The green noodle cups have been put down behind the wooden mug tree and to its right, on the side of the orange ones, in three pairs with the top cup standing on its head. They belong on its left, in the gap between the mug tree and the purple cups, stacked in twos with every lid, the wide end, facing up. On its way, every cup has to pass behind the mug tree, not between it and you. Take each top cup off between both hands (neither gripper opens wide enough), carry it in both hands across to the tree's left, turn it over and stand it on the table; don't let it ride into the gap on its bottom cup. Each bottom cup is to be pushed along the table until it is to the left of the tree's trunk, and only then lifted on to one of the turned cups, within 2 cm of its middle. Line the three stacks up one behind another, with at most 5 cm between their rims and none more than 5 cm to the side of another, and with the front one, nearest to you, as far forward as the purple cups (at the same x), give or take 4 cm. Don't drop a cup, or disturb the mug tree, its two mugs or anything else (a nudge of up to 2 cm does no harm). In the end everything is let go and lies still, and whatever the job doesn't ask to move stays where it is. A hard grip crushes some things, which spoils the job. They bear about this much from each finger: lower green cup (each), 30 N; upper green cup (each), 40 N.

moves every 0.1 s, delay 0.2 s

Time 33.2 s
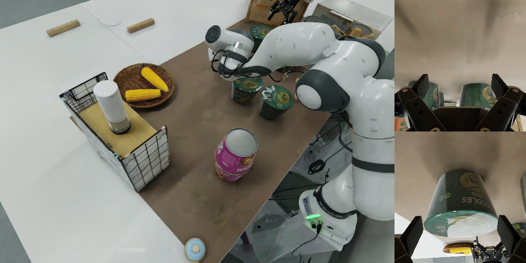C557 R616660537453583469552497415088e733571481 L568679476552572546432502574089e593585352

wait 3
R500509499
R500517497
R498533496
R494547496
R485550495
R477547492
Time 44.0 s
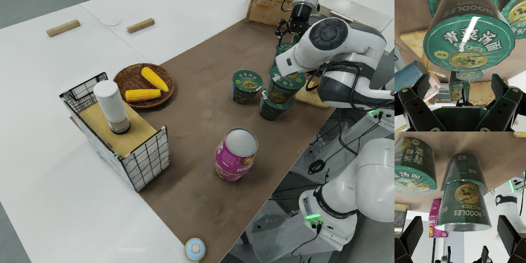C557 R611635452476572435594500465088e738561460 L604628415535574557416499554089e669560298

R564493566503525497500 L527502591502523496500
R561493564502522498500 L527504592503520496500
R558494563501521498500 L526506593503518497500
R556494562501519499500 L526508593503517498500
R555495561501517499500 L525511592503516499500
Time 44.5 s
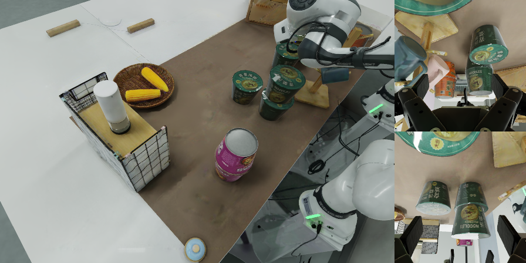C557 R632633476462577448581500442088e756554449 L618627443551572547432501573089e649555313

R554496561500515500500 L524513592502514499500
R555498562501512500500 L523515593501512499500
R556501563500509500500 L522516594500509499500
R557503564500506499500 L522517596500507499500
R553505558499503498500 L518516589500504499500
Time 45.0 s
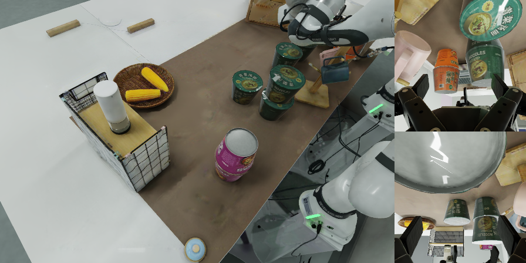C557 R653633503451578460565502424088e764552444 L636630476561569538448499585089e629561337

R548505553 L514516583
R536506541 L505514567
R526505533498498498500 L497512553
R514502522498497498500 L488509535
R507499513498497498500 L483507522499498503500
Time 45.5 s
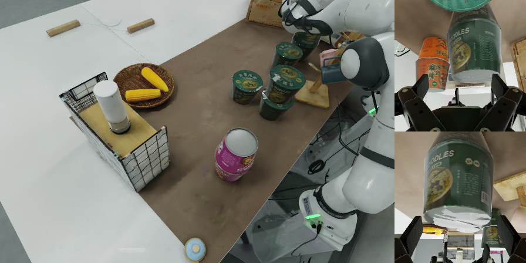C557 R670636522449578464561503421088e766552447 L649634501565567536452500588089e620574357

R504497508498496498500 L480506513499499503500
R503496506498496498500 L480506508499499504500
R503496505498497498500 L481507505498499504500
R503496505498497498500 L482508503498499504500
R503497505498498498500 L486507502498500503500
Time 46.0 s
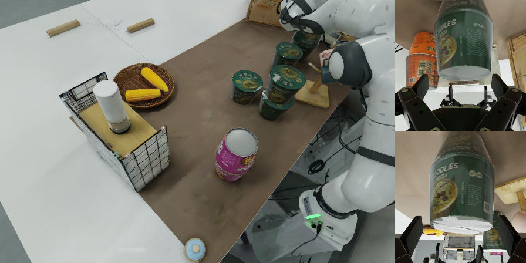C557 R671637524449578464561503421088e765552449 L649634506565566537451499587089e619579363

R502498505 L491505501
R501499503 L496503500
hold
hold
L502499499
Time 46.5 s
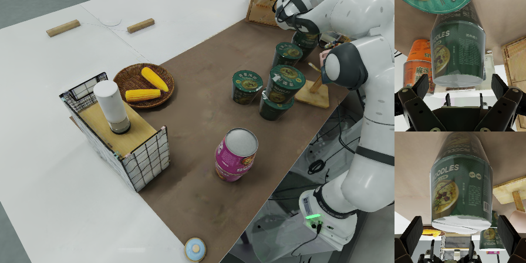C557 R671636525451578461563501423088e764553451 L644636507563569536451500587089e618580364

R500499498
hold
hold
hold
hold
hold
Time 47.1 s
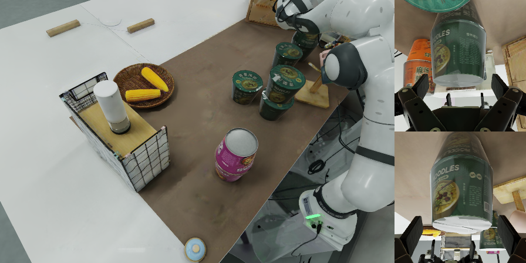C557 R671636525452578461563501423088e764553452 L645636507563569536451500587089e618581364

hold
R500507497 L501507499
R499515495 L503515499
R499531493 L505530498
R498544493 L508543499
R494553493 L511552503
R489557493 L515555507
